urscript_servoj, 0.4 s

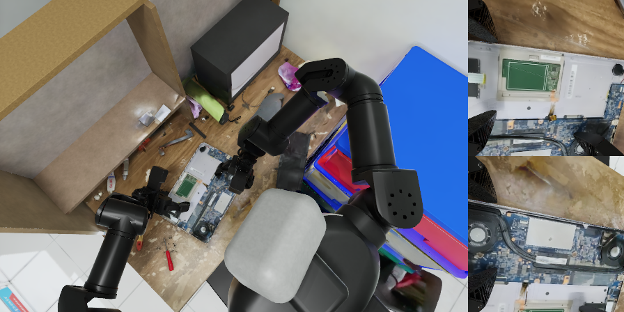R joints -98 -40 138 -118 -30 21 18, 320 -85 10, 1 38 -93, 87 46 19, 90. L joints -60 43 -77 -98 49 61 -30, 404 101 16, -6 -43 -90, -90 -37 23, 92. Camera 152 40 1092, 22 -19 -96, -66 -75 0
servoj([-1.7154, -0.6994, 2.4081, -2.0622, -0.5177, 0.3614, 0.3095]) # right
rq_move(8) # right
servoj([-1.0388, 0.7532, -1.3392, -1.7022, 0.8617, 1.0632, -0.5159]) # left
rq_move(0) # left

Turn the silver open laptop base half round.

servoj([-1.7437, -0.6527, 2.4255, -1.9888, -0.4301, 0.2840, 0.3785]) # right
rq_move(10) # right
servoj([-0.9482, 0.8287, -1.2547, -1.8021, 0.9835, 1.0982, -0.3774]) # left
rq_move(3) # left
